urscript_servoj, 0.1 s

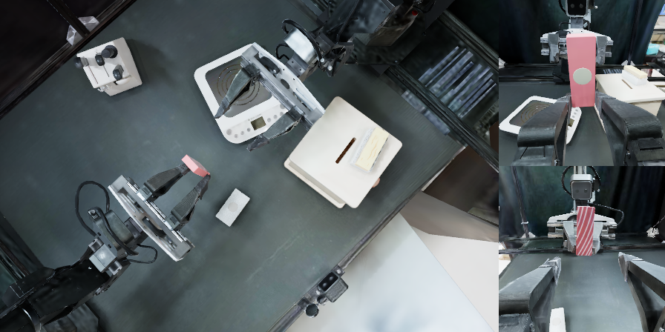R joints 0 -6 63 1 -65 0, -2 -57 225, 0 99 12, 100 0 1, 58. L joints -2 1 58 -2 -62 -2, -5 31 204, 0 -100 5, -100 1 6, 24. Camera -103 15 717, 10 -9 -99, -70 -71 0
servoj([-0.0031, -0.1068, 1.0967, 0.0160, -1.1299, -0.0065]) # right
rq_move(19) # right
servoj([-0.0322, 0.0178, 1.0099, -0.0396, -1.0851, -0.0347]) # left
rq_move(157) # left

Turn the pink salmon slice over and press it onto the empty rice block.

servoj([-0.0035, -0.1077, 1.0967, 0.0160, -1.1304, -0.0065]) # right
rq_move(18) # right
servoj([-0.0414, 0.0608, 0.9754, -0.0551, -1.1472, 0.0072]) # left
rq_move(255) # left
